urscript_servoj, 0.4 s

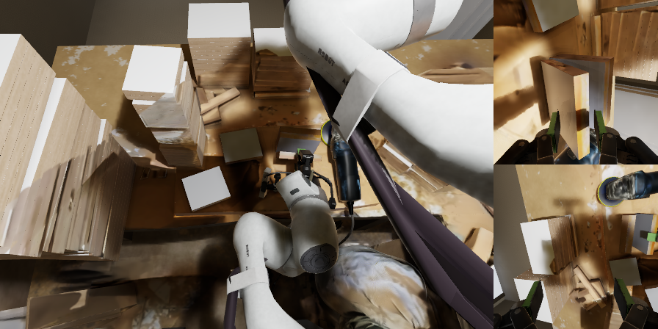R joints 11 4 0 -100 -12 122 113, 661 -224 393, 34 -13 -93, -93 10 -36, 88. L joints 69 -71 -120 -112 -49 181 -120, 528 -213 95, 83 -10 -55, 54 -9 84, 45. Camera 217 -28 822, 38 -4 -92, -5 -100 2
servoj([0.1844, 0.0692, -0.0039, -1.7393, -0.2074, 2.1249, 1.9681]) # right
rq_move(0) # right
servoj([1.2067, -1.2388, -2.0897, -1.9466, -0.8615, 3.1553, -2.0887]) # left
rq_move(125) # left

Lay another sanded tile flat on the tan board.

servoj([1.2377, -1.2216, -2.1439, -1.9439, -0.8707, 3.1975, -2.0778]) # left
rq_move(119) # left
